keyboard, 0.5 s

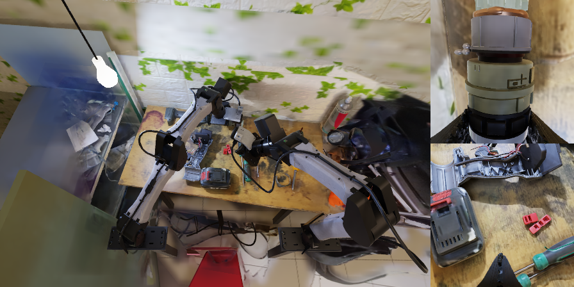R 67 765 390, -60 76 26, 42 2 91, 0. L 25 876 612, 29 93 21, -21 28 -94, 42. Camera 906, -2 87 49, 100 2 0

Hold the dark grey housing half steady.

L> a15 r50 s20 x42
